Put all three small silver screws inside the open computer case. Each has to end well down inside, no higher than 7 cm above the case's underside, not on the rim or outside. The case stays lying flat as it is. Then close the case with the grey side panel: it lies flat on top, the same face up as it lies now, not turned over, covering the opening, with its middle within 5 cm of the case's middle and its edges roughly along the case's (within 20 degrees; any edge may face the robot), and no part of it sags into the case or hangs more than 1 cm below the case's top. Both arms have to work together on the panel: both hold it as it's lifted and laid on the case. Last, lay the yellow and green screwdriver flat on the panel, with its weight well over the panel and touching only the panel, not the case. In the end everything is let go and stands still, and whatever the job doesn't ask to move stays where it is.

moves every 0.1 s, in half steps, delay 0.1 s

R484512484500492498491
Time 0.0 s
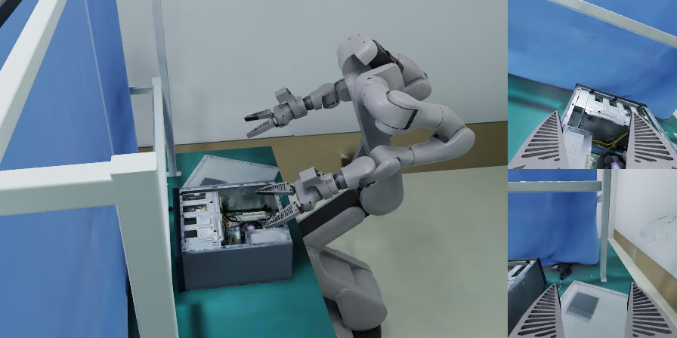C534 R490768712408538492492501600119e651725707 L504767582407536492480471594119e665723613

R467522468502484496491
R440536443505474494479
R422544425505466492484
R409546417505462492475
R403546415505462492482
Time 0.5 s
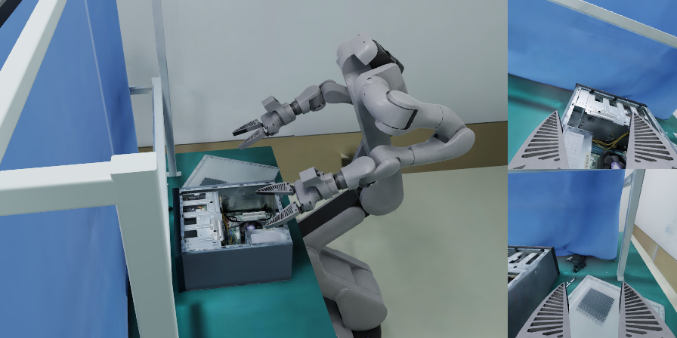C534 R479778699414545475472500596087e635745716 L504767582407536492480471594119e665723613

R401546416507462493474
R403544415507460493483
R403546417507460493474
R400546420507460493482
R405548429509462493477
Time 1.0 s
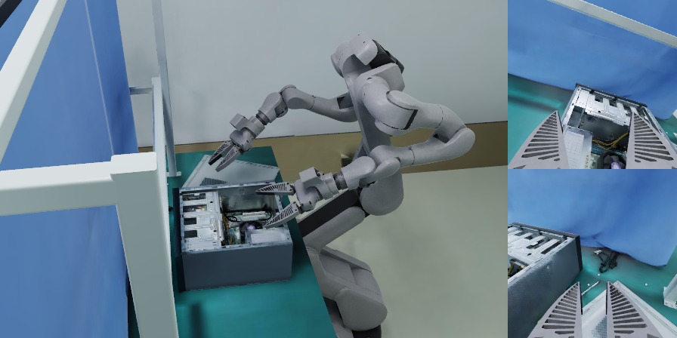C534 R458793676433554449440501580039e594763731 L504767582407536492480471594119e665723613

R410546438511462493486
R434532460526468485494
R451514486540474482500
R457504503544478485500
R457502505542478485500
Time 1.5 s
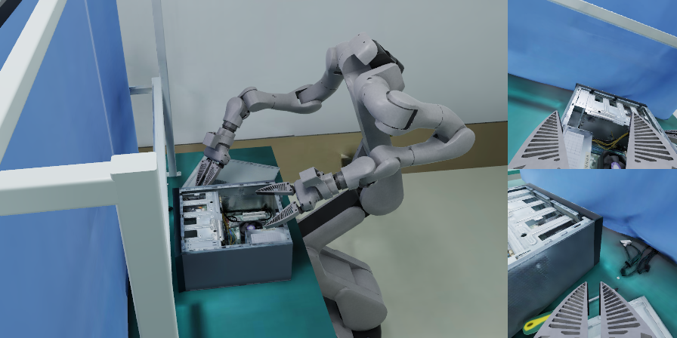C534 R447808662461574445418499557019e554757737 L504767582407536492480471594119e665723613

R457500503538480484500
R453496505536482488500
R456496499536482488500
R460496494534482488500
R461492490531482489500
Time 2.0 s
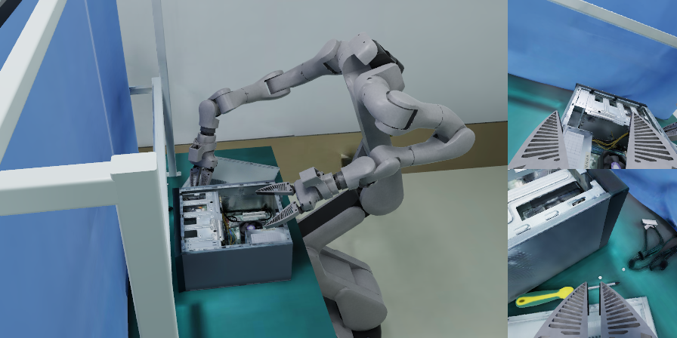C534 R444816662485594469408498538019e523740729 L504767582407536492480471594119e665723613

R465496486531482489500
R470508483523486491500
R472518477515488496500e471456414
R486534482508492499500e490480445
R483530486
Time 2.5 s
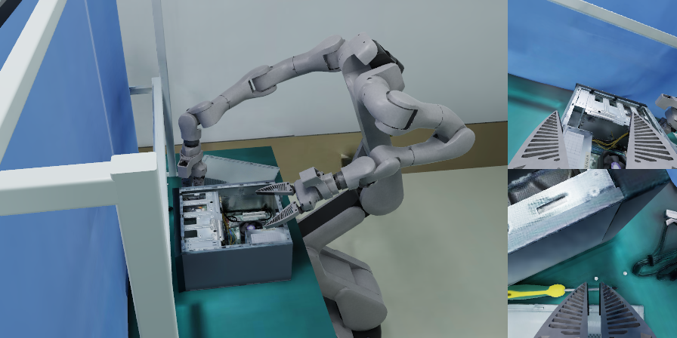C534 R440822660498599490404501526019e510727710 L504767582407536492480471594119e665723613

R495522491
R505512494
R504504498
R502502498
R502504498
R502504500
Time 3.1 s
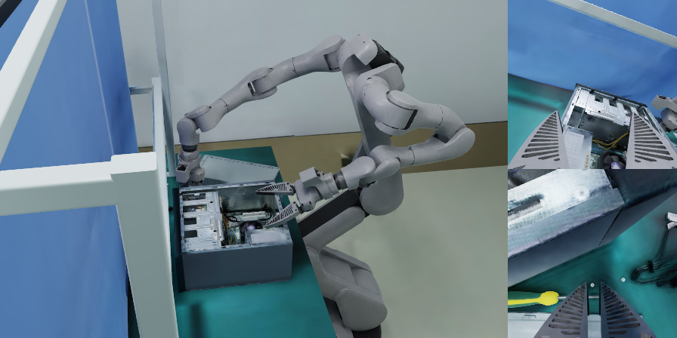C534 R438825659497599490403499526019e510727706 L504767582407536492480471594119e665723613

hold
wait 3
R502500498
R502500496
R502504496
R502508498
